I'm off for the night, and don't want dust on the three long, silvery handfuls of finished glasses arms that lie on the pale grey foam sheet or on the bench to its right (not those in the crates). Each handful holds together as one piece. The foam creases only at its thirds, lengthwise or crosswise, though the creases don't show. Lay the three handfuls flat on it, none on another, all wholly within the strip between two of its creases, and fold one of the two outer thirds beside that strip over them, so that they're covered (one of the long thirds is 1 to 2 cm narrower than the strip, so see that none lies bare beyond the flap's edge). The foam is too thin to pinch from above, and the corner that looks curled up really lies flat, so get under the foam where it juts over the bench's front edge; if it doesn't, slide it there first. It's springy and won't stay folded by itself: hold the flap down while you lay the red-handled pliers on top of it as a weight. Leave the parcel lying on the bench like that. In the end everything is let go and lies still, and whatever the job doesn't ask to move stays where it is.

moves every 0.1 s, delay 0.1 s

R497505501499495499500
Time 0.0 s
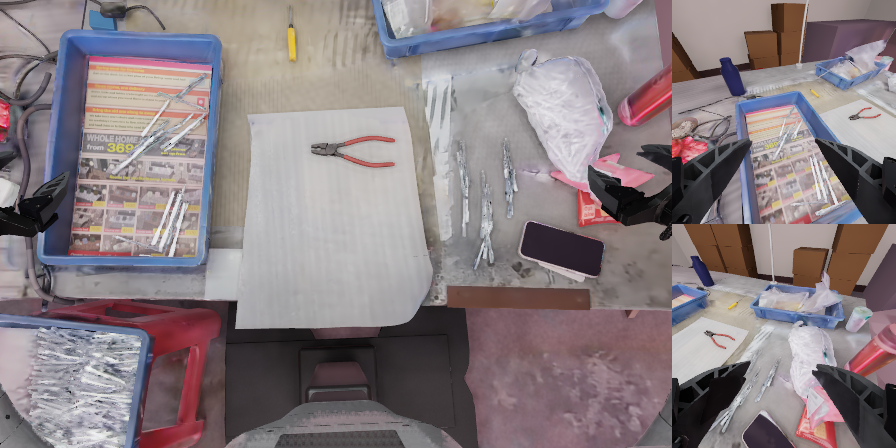C578 R603663307467559574592502539079e587646195 L401660303528557577594501466079e428649194

R495511503497490499500
R494514504496488499500
R497508503498493499500
R496508503498493499494e518488500
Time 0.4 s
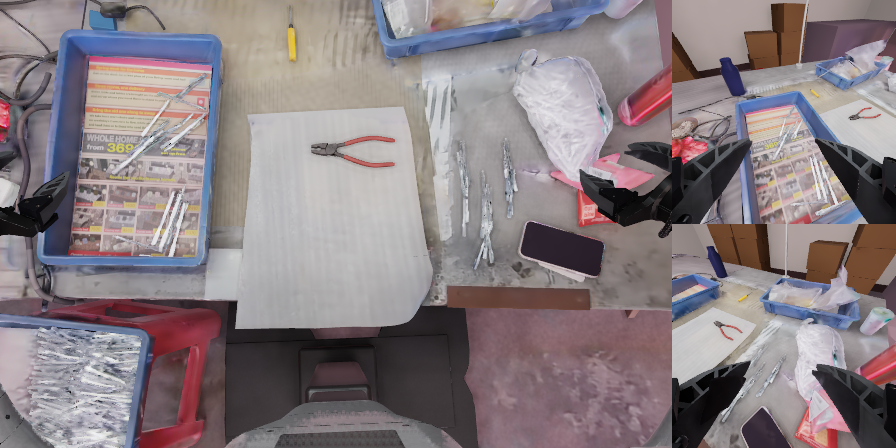C578 R601667308460562567586502550079e592644197 L401660303528557577594501466079e428649194

R494511503498490498494e524485502
R496517501496488497500
R497512500497492499500
R497509503498492499500
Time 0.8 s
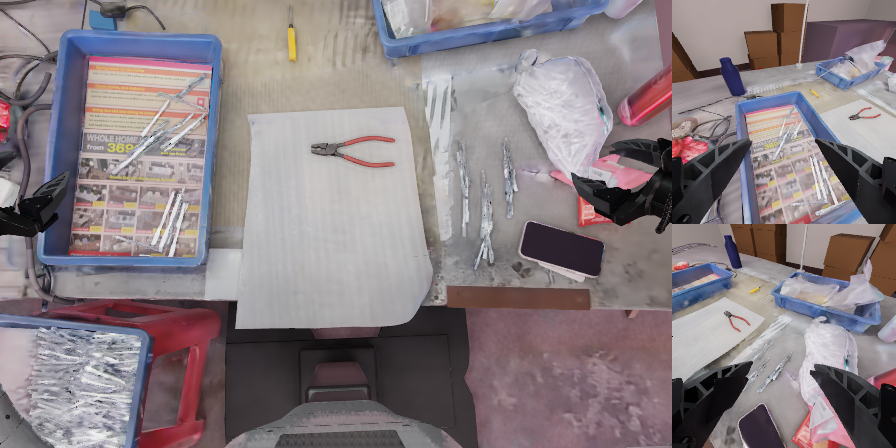C578 R599671309452565559579501562074e599639199 L401660303528557577594501466079e428649194

R494512503498490498500e519486509
R494513504497489497500e522483511
R498511500497492497500
R497509502498492498494
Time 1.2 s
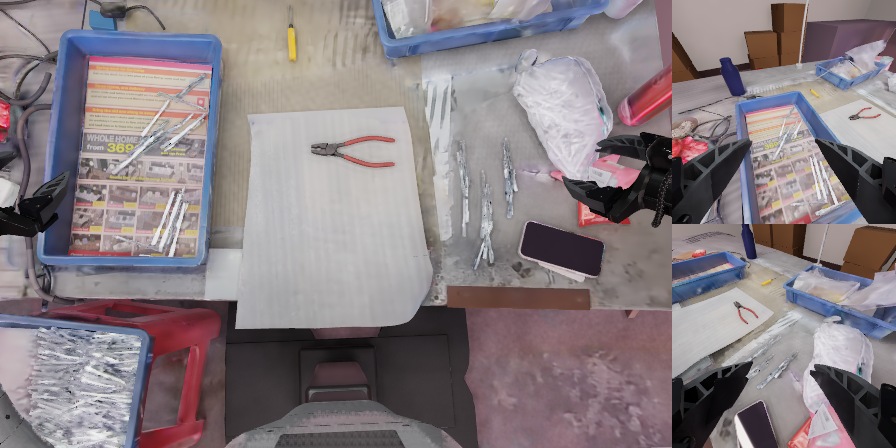C578 R597675310447568551570501572074e606635203 L401660303528557577594501466079e428649194

R495511503498489498494
R495513504498488497500e517483518
R498508503498493498500e515484510
R499509501498493497500
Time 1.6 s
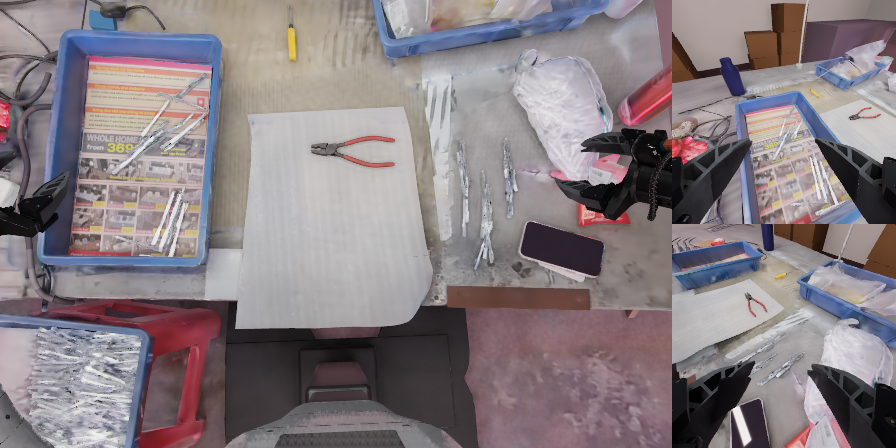C578 R595679311442570541559501581069e610631209 L401660303528557577594501466079e428649194

R496512502498489497500
R495513503498488497500
R496512505498488497494e510486523
R496512504498487497494e509485524
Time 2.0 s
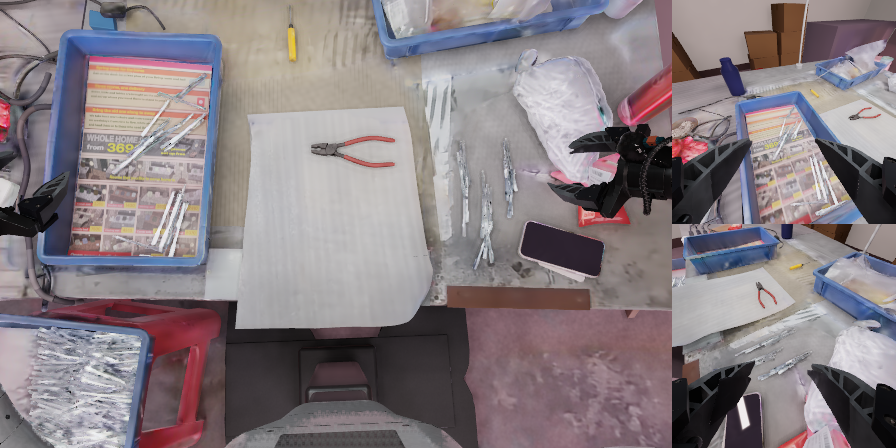C578 R593684311439573530546501589068e613628216 L401660303528557577594501466079e428649194

R499512503498488496500
R496512504499488496500
R495511505500487496500
R494510505499489497500e500493522
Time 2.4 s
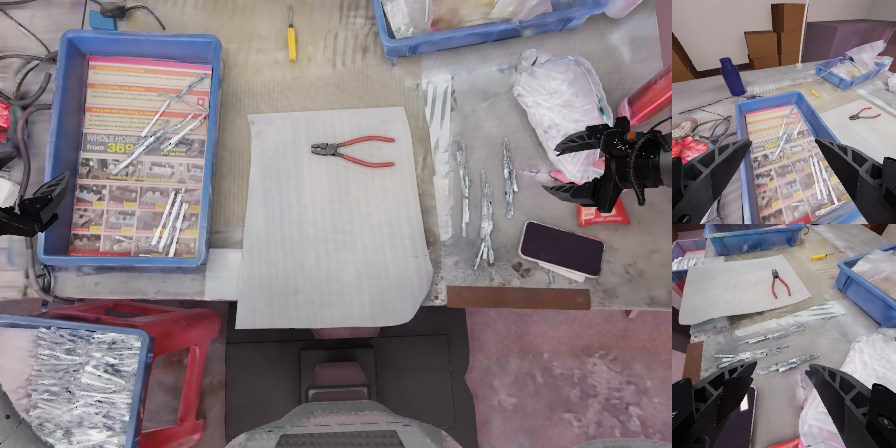C578 R592690312439578517528501596063e614625225 L401660303528557577594501466079e428649194

R495510505499488497494e500491523
R498512503499486495494
R497509504500489496500
R494509505500488497500
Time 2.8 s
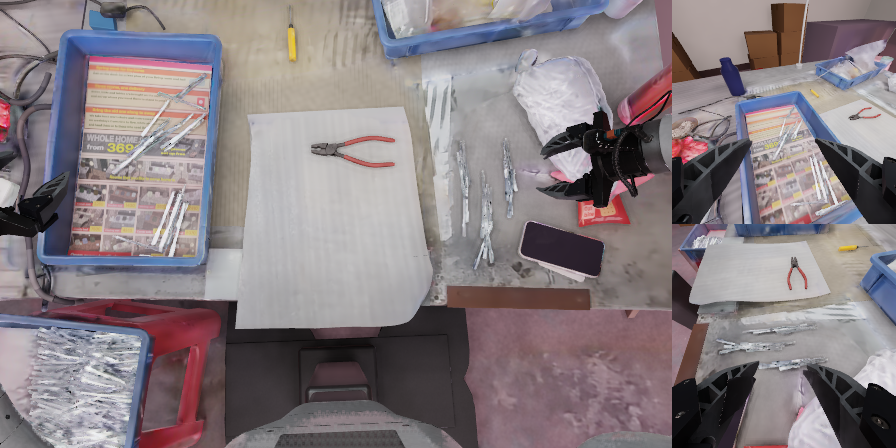C578 R590694312442581505510501599058e612623234 L401660303528557577594501466079e428649194

R496511504500486496500e493495524
R494508505500490498500e497492519
R498508504500488496494
R499511503501484495494
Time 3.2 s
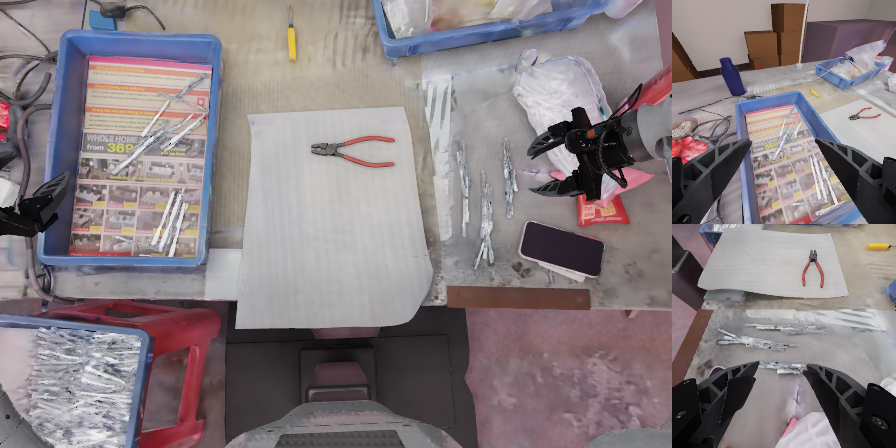C578 R588699313445584495493501600057e610623242 L401660303528557577594501466079e428649194

R495507504501490498500
R496506503501490497500e496493515
R498509502501485495500e494491518
R499505502500489496500
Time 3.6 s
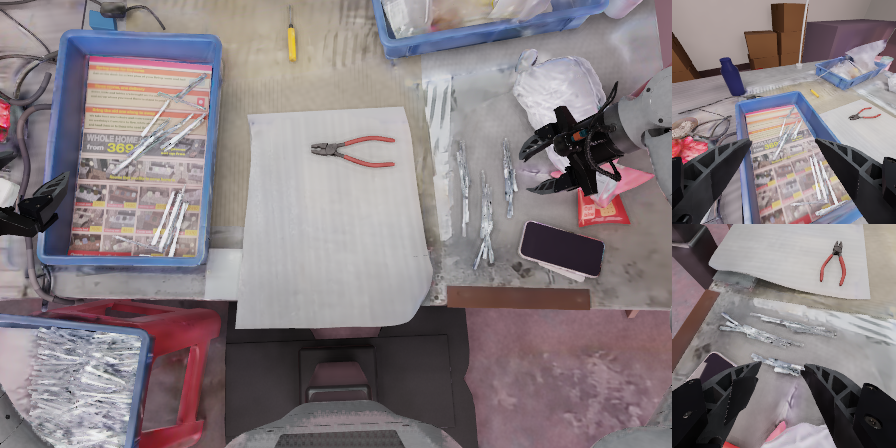C578 R587702314452586487474500597053e606622248 L401660303528557577594501466079e428649194

R498505503501489497494
R499507502502485496494
R496505502501490498500
R496504502501489498500e498491511
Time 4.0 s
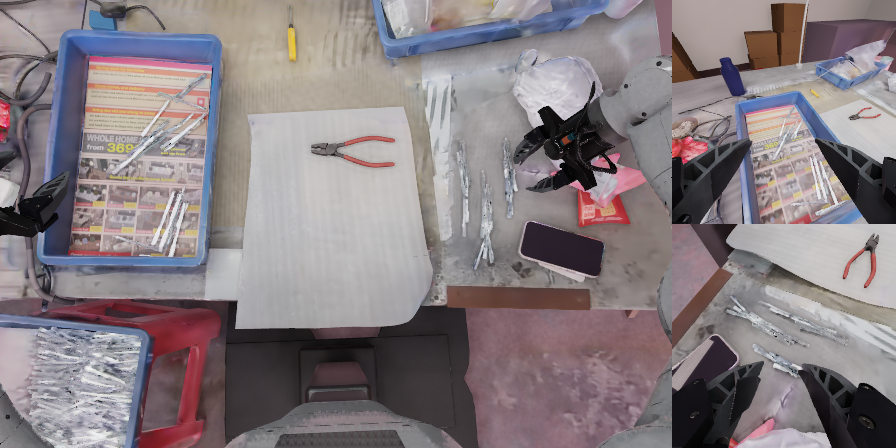C578 R587705315459589480457500590047e603621253 L401660303528557577594501466079e428649194

R499506501502485496500e498489512
R502503501502489496500
R500503501502489497495
R499505501503485496495
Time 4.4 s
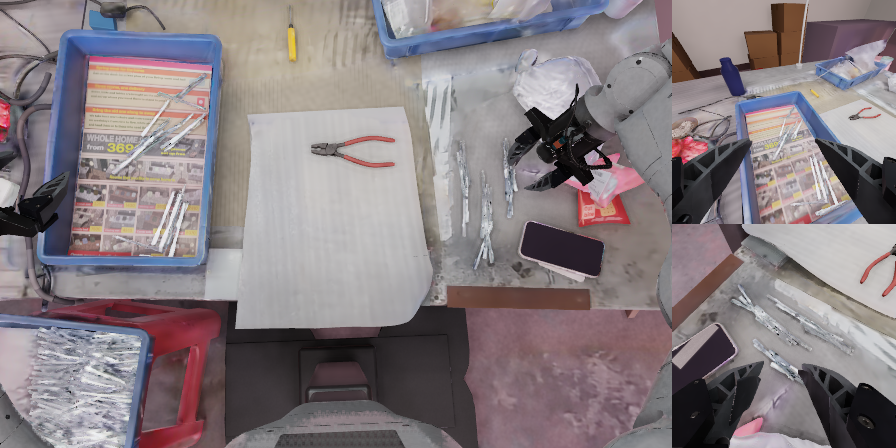C578 R587707315467591476442500582046e602618257 L401660303528557577594501466079e428649194

R497503502502489498500
R497502502502489498500e499491507
R499504501503484496500e501489507
R501503500504481495500
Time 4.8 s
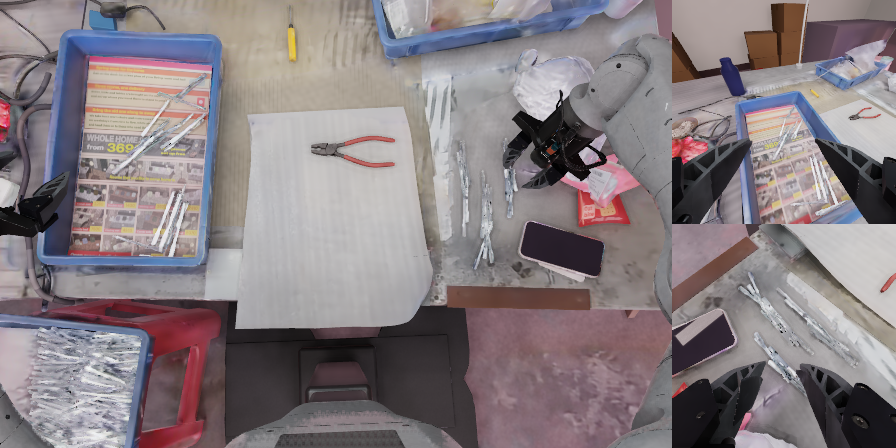C578 R586709315475593474428500569043e601617259 L401660303528557577594501466079e428649194

R501503501504482496500
R500503501504482497500
R499503501504482498500
R498503500505482498500
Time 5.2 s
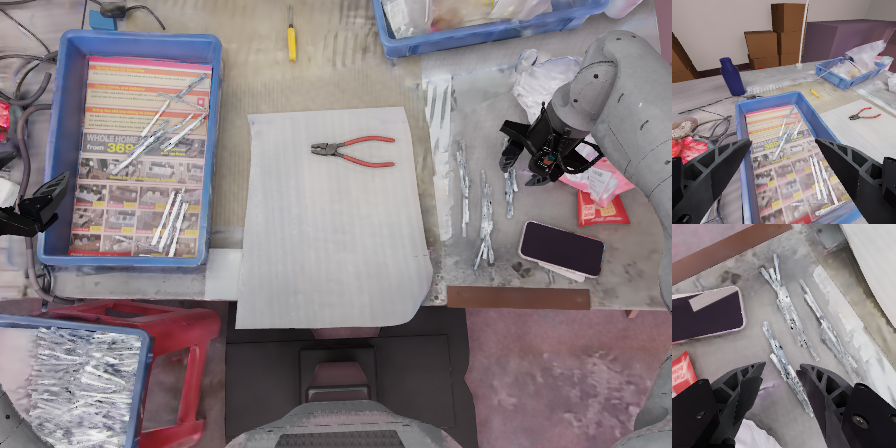C578 R586710316487596475412500547043e602615259 L401660303528557577594501466079e428649194

R500504499505482498500e507491499
R499504498504482499500e508477506
R503501500504481498500
R505500501505481497500
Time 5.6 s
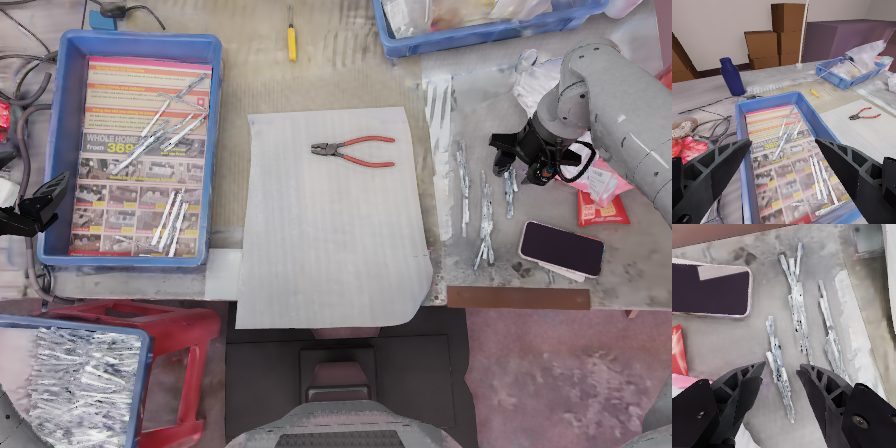C578 R584712316494598480403498522043e604611260 L401660303528557577594501466079e428649194

R504500500505481498500
R500501499504487500500
R501501500502492499500
R501501500501497500500
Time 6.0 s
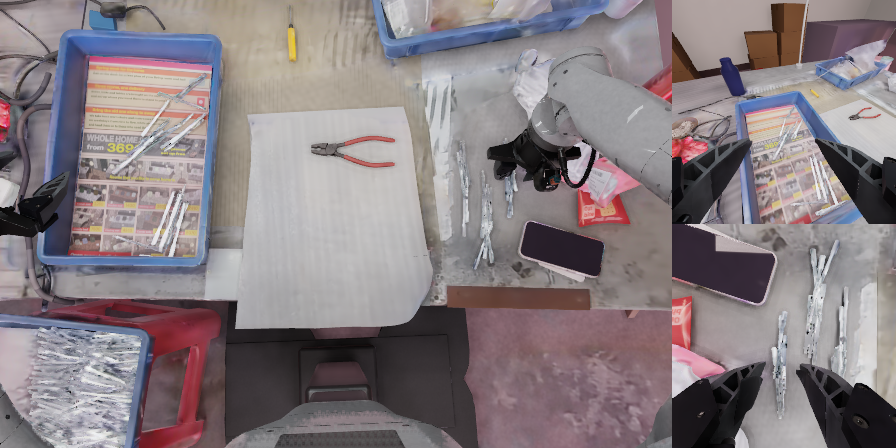C578 R585712316500599486400500500043e605605261 L401660303528557577594501466079e428649194

hold
hold
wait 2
R501505501
R502510501
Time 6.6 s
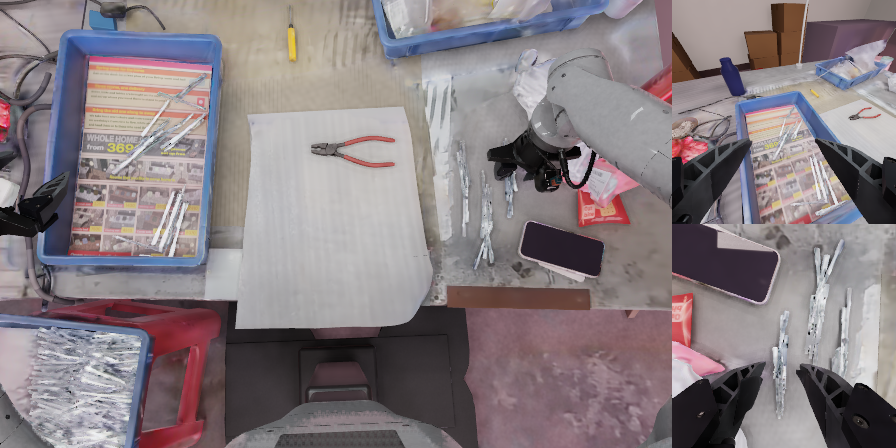C578 R586713316500599486400499498043e605605261 L401660303528557577594501466079e428649194

R501512500
R500509499e493497508
R499509500e493495509
R502507502
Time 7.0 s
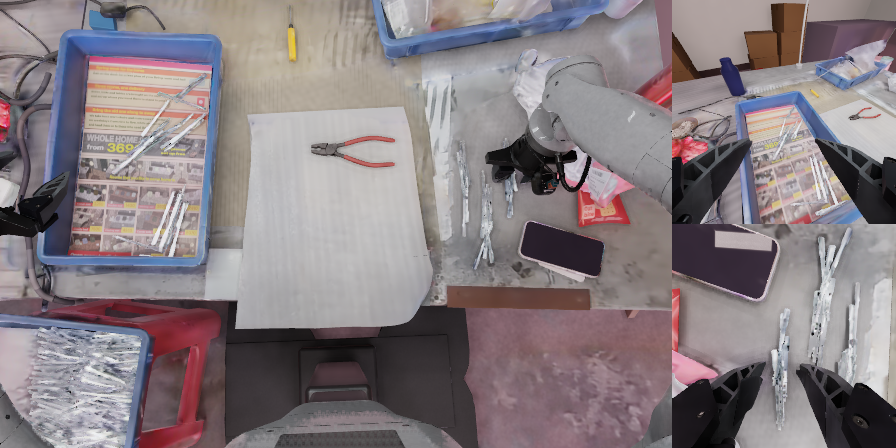C578 R586717316499599486400499498043e604605263 L401660303528557577594501466079e428649194

R501507502
R500505500
R500504498500500499460
R500502499500500499460e497496505
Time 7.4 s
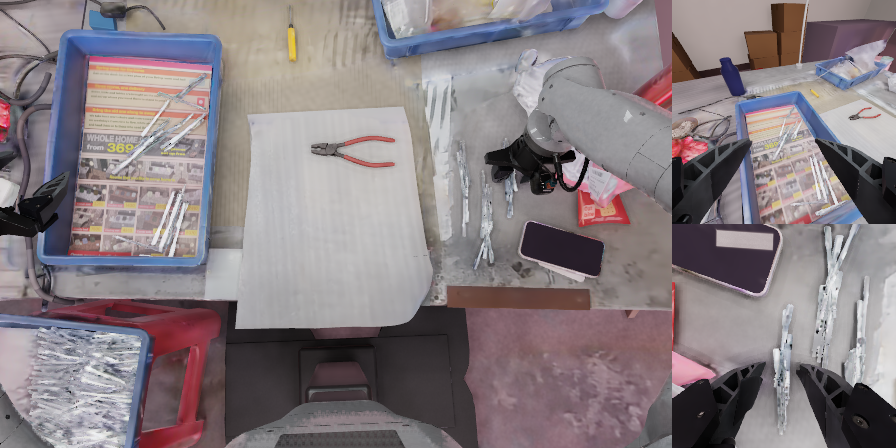C578 R586719317500599487400500498036e602605264 L401660303528557577594501466079e428649194

R499501499499500500472e497495505
R499500500499499500483
R499500500500499500483
R499501500500500500483
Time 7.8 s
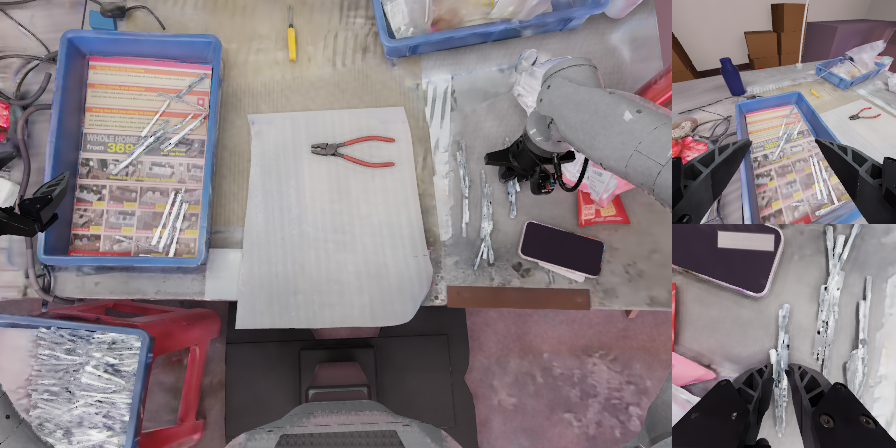C578 R586719317500599486400500498017e602604265 L401660303528557577594501466079e428649194

R500487500
R501474500
R501480503
R500492503
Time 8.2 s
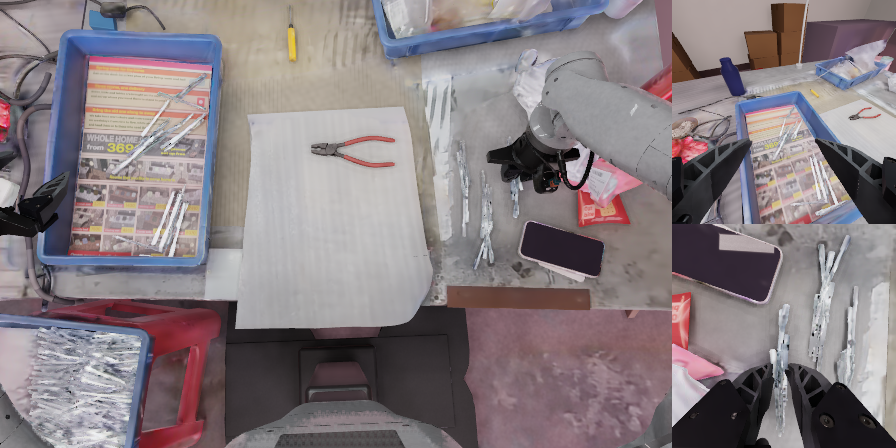C578 R586714316501599486400500498017e603602264 L401660303528557577594501466079e428649194

hold
hold
hold
R494498500500502500490
R488498499500505500490
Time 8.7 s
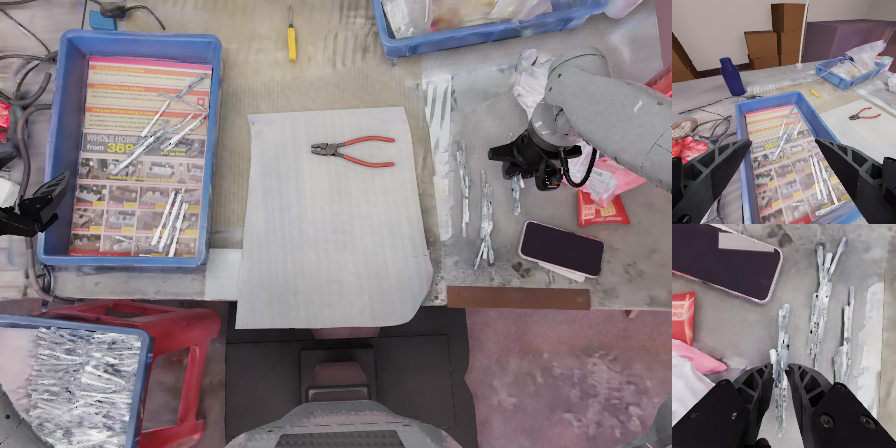C578 R586713317500599486400500499017e604601264 L401660303528557577594501466079e428649194

R485498499500505500490
R485498499500505500490
R485498499501505500490
R484498499501504500490e496492506
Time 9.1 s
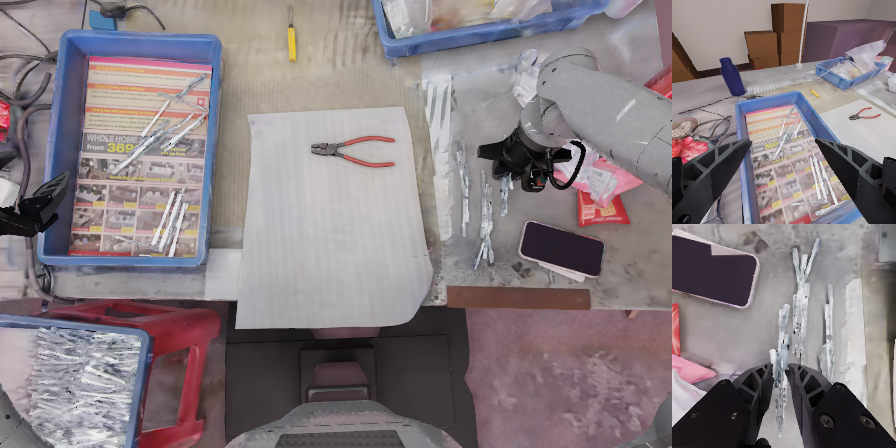C578 R580712316499599486400500507017e603600265 L401660303528557577594501466079e428649194

R487498499500503500490e495492507
R489497501500503500490
R487498500500504500490
R485499499500504500490
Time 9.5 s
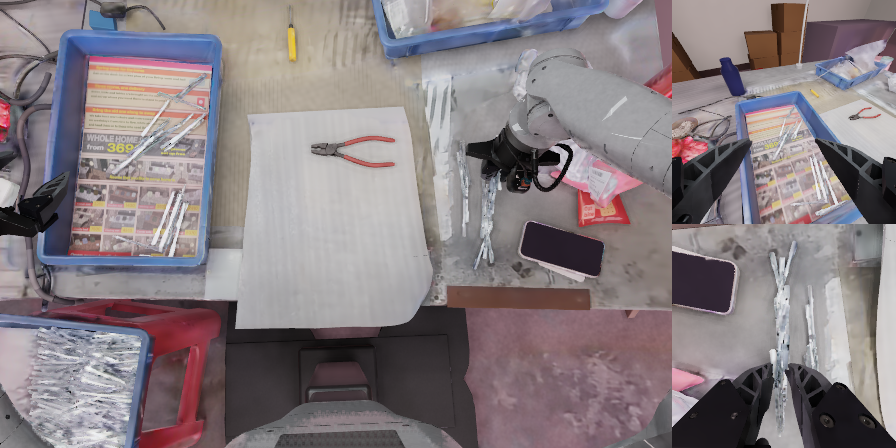C578 R575711315498599486401500514017e602598267 L401660303528557577594501466079e428649194

R484499499500504500490
R484498500500504500490
R483497500500504500490
R483498500501504500490
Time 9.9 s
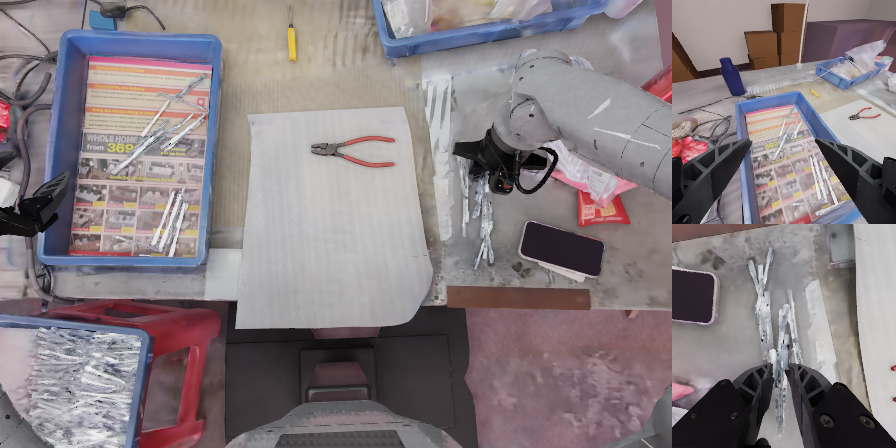C578 R570711314498599486402501521017e601598268 L401660303528557577594501466079e428649194

R486498501501503500490
R487498500500503501490
R485499500500504501490
R484499500500505500490
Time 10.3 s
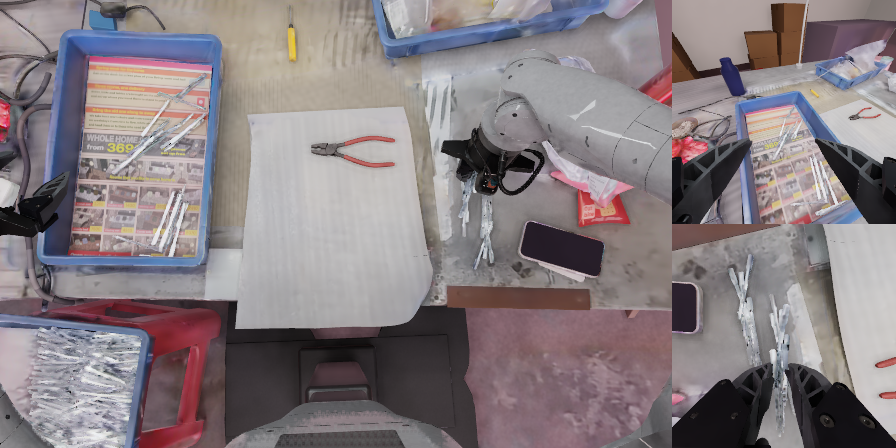C578 R564710314496599486404500526017e600598269 L401660303528557577594501466079e428649194

R483499499500505500490
R483500498500504500490
R483500497500504500490
R483500497500504500490
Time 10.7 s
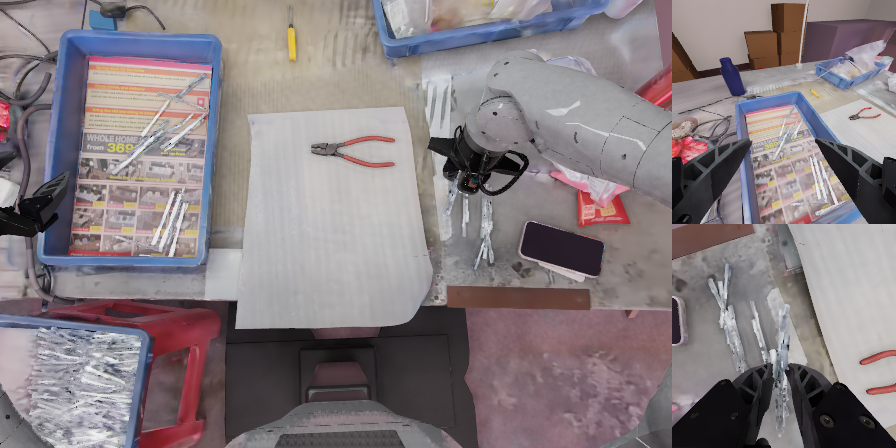C578 R558710314496599487406500534017e598599270 L401660303528557577594501466079e428649194

R489500498
R489500499500503501490
R487500499500505500490
R484501498500505500490
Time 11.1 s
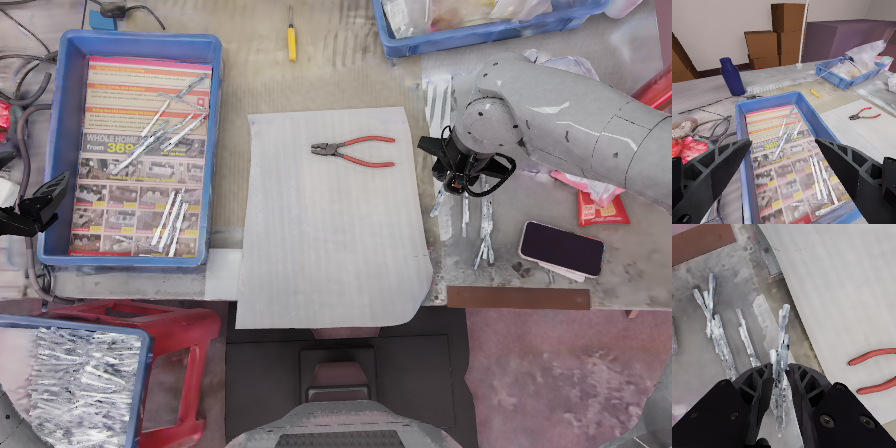C578 R554709313495599487408500539017e597599271 L401660303528557577594501466079e428649194

R483501497500505501490
R484500497500505500490
R483500497500505500490
R484500498500504501490e496508501
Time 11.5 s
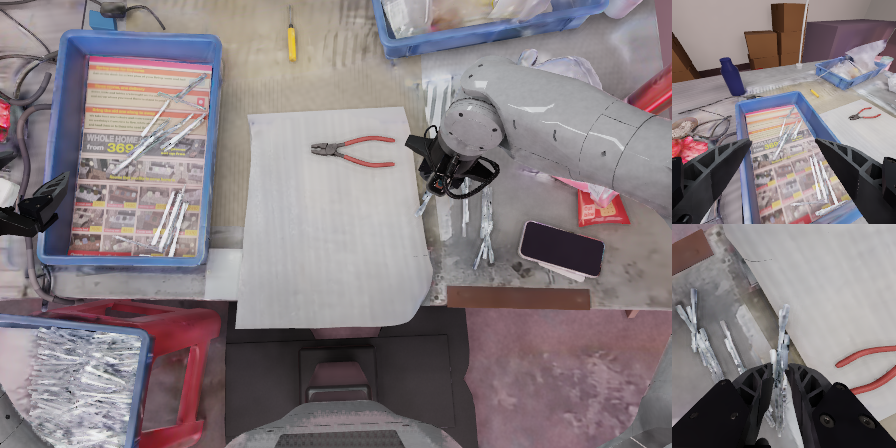C578 R548709313494599488412500547017e595600272 L401660303528557577594501466079e428649194

R486501498499504500490e496508500
R485502498499505500490
R483501498500505501490
R484501498500505500490
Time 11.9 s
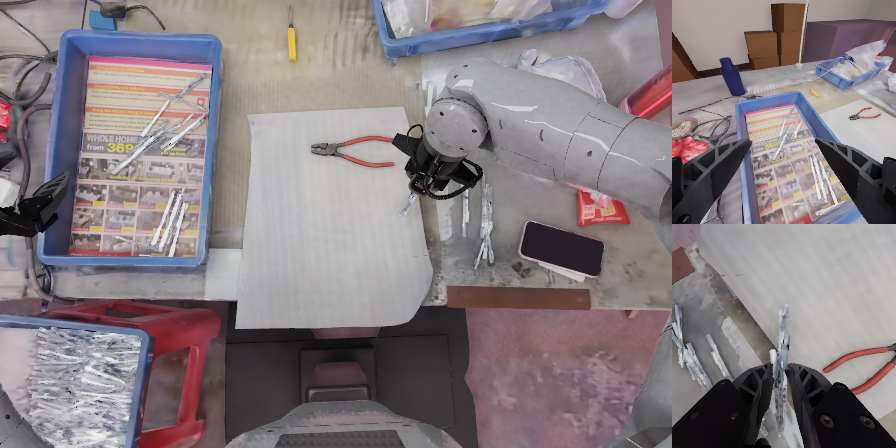C578 R542709312493599488415500553017e593602272 L401660303528557577594501466079e428649194

R484501497500505500490
R483501497500505501490
R488501498500504501490
R488501498500504500490
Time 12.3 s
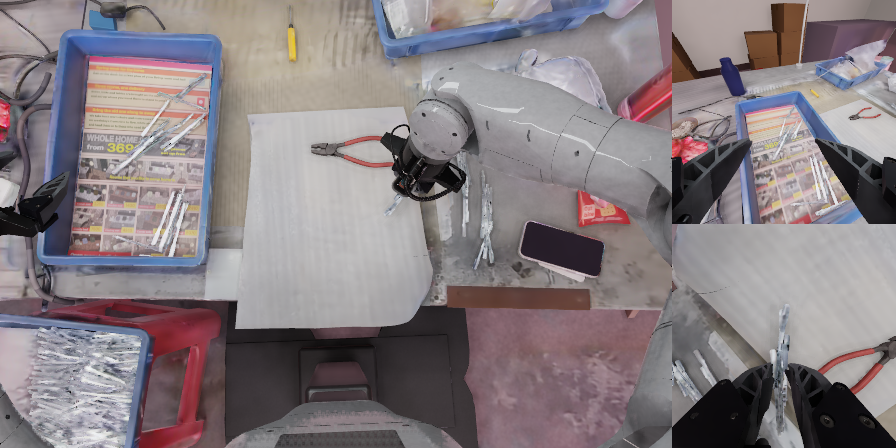C578 R537709311492599489420500559017e591604273 L401660303528557577594501466079e428649194

R486501498500505500490
R483501497500505500490
R483501497500506500490
R483501497499506501490
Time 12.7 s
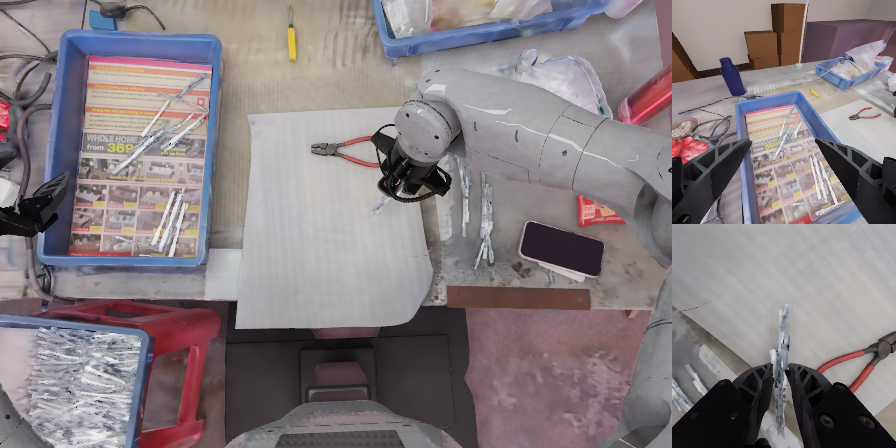C578 R532710311491599490425500566017e589605274 L401660303528557577594501466079e428649194

R484501497499505501490
R485501498500505500490
R484501498500506500490
R484501498500506500490e494510499
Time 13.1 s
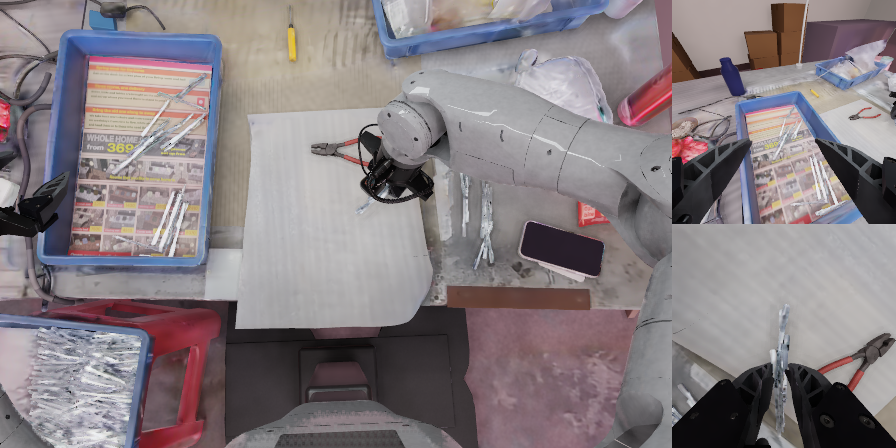C578 R526710310490599490431500572017e586607275 L401660303528557577594501466079e428649194

R484501498500506500490e494511499
R483502497500506501490
R487501497500505501490
R487501498500505500490
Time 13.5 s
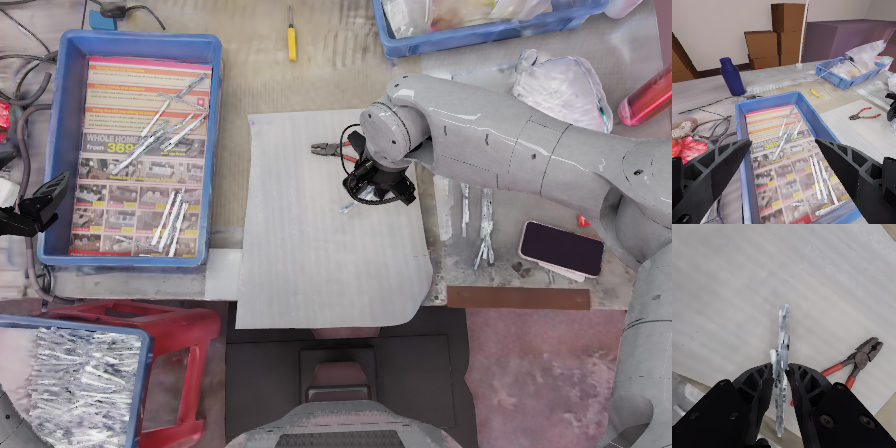C578 R520710310489599492437500578017e584610275 L401660303528557577594501466079e428649194

R485501498500506500490
R482501498500506501490
R484501498500507500490
R484501498500507500490
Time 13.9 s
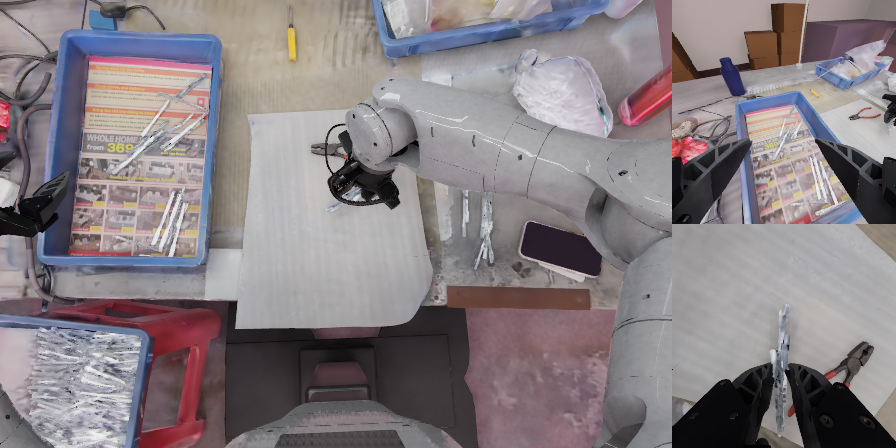C578 R515710309489599493445500584017e581611275 L401660303528557577594501466079e428649194

R488501498500504501490
R489501498500504500490
R487501498500506500490
R482501498500507501490
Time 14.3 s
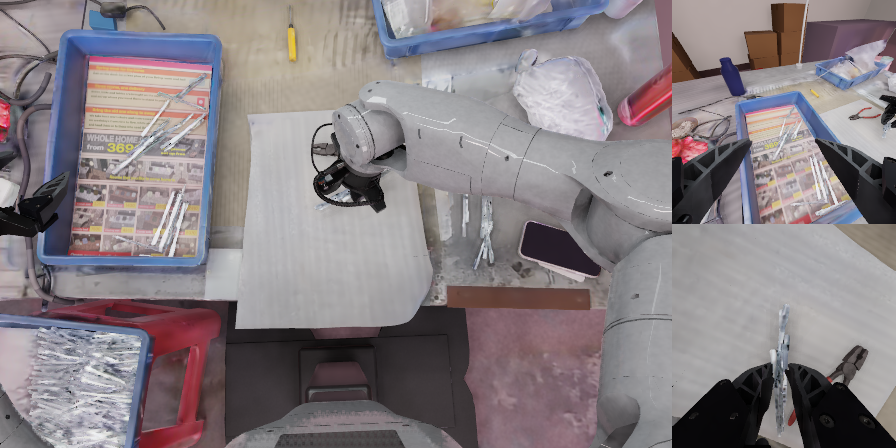C578 R510710308488599494452500588017e578613276 L401660303528557577594501466079e428649194

R484501498500508500490
R485501498500507500490
R484501498500506501490
R484501498500507501490
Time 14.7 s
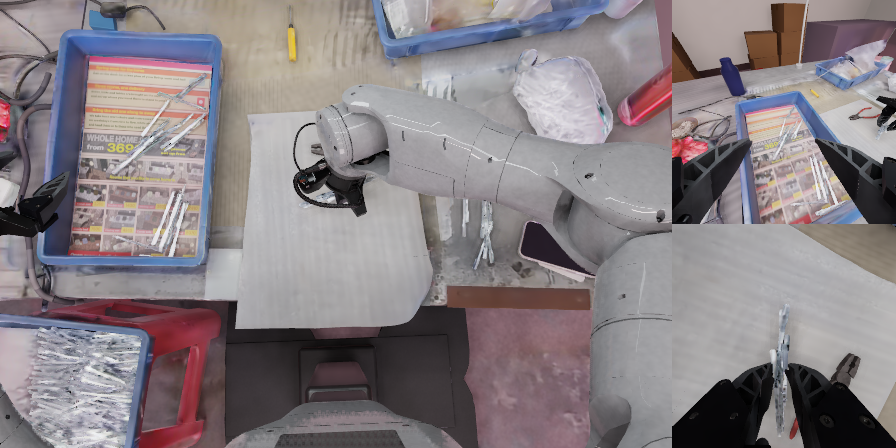C578 R504710308487599495462500592017e575615276 L401660303528557577594501466079e428649194

R484501497500508500490
R484501497499508500490
R486501498499506500490
R486501499500506500490e491511496
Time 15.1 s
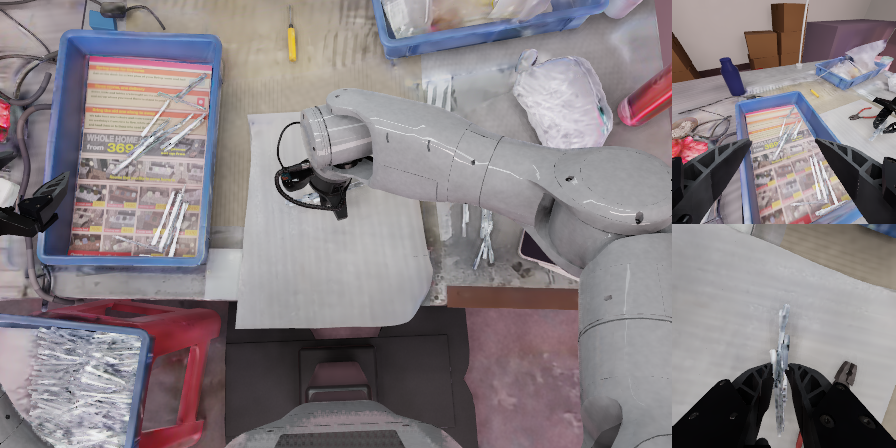C578 R499710307487599496472500596018e571618276 L401660303528557577594501466079e428649194

R485501498500508501490e491512495
R483502495500509501490
R484502497500509500490
R489501497499505501490
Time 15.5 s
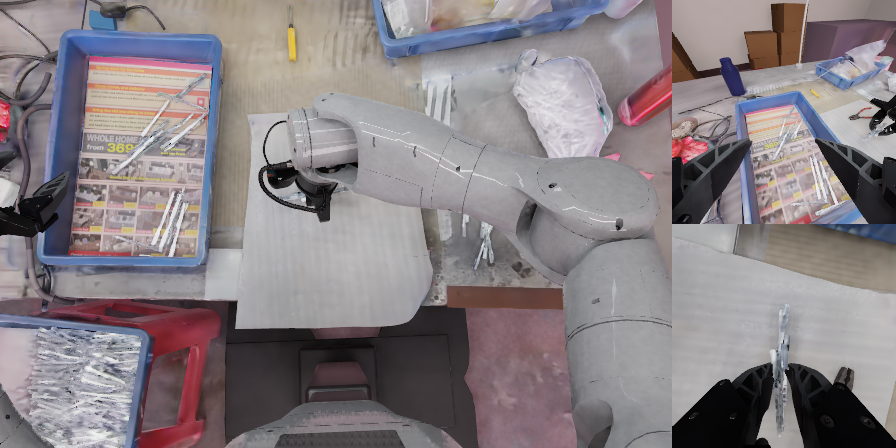C578 R493711307487599498484500599018e567621274 L401660303528557577594501466079e428649194

R490503498500506500490
R488505499500509500490
R484506496500509501490
R489505498500507500490
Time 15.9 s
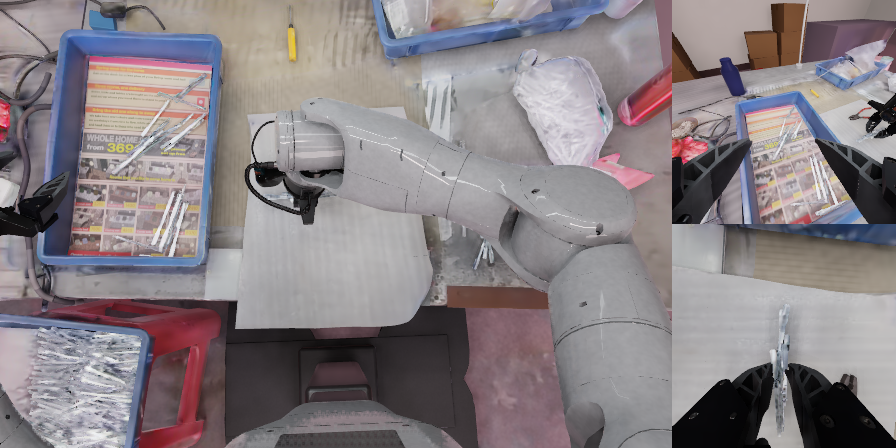C578 R489712306486599500495499600018e564624273 L401660303528557577594501466079e428649194

R493508497499505500490
R496510499500504500490
R497511498500504500490
R497508498
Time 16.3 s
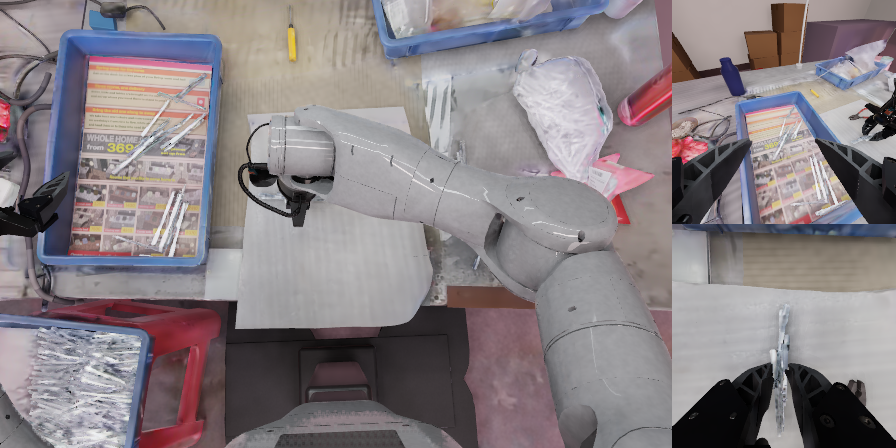C578 R487715306486599501502499600018e561628271 L401660303528557577594501466079e428649194

R498507498
R499507499
R499505499
R499502499500500500514
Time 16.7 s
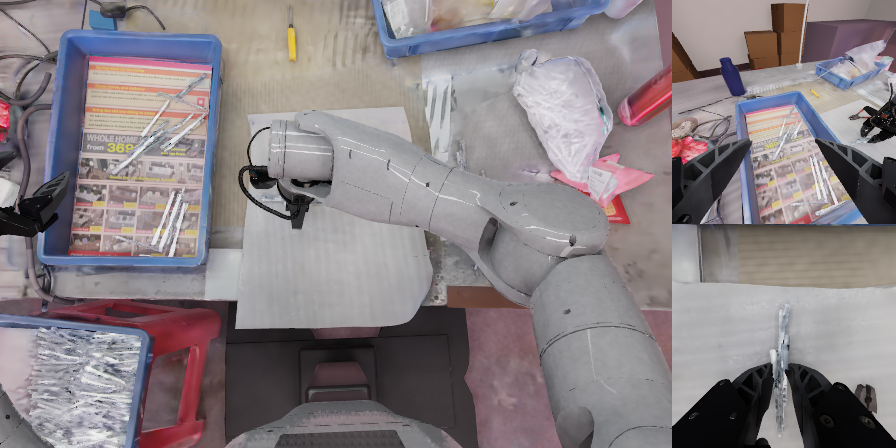C578 R486718306486599501504500600018e560629270 L401660303528557577594501466079e428649194

R498501499500500500512
R498501500500500500509
hold
hold
